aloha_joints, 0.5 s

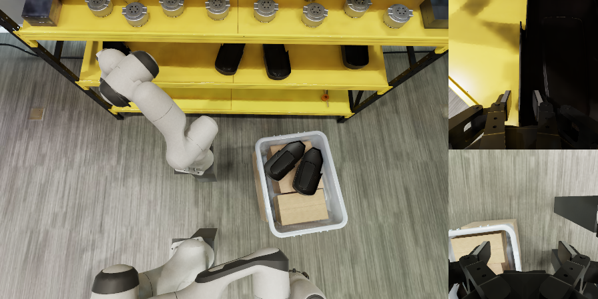R joints -1 -40 1 -152 -1 113 45, 338 -252 711, 0 -2 -100, -100 0 0, 85. L joints 139 40 -6 -112 -3 180 -35, -489 772 447, -29 38 -88, 79 61 0, 28. Camera 125 4 1648, 0 23 -97, 100 -2 0
[2.421, 0.702, -0.104, -1.959, -0.045, 3.148, -0.603, 0.33, -0.013, -0.691, 0.019, -2.661, -0.009, 1.976, 0.792, 1.00]

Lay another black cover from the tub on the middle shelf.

[2.461, 0.523, -0.143, -2.094, -0.059, 3.160, -0.595, 0.33, -0.013, -0.691, 0.019, -2.661, -0.009, 1.976, 0.792, 1.00]
